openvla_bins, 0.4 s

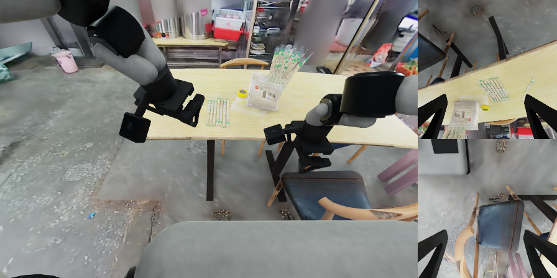R 246 50 474, 1 67 74, 1 -74 67, 89. L -72 -52 397, 16 44 88, -88 -34 33, 90. Base. Camera 458, 0 -69 -72

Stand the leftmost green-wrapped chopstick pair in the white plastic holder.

128 128 128 128 128 128 252 128 128 128 128 128 128 253 144 128 128
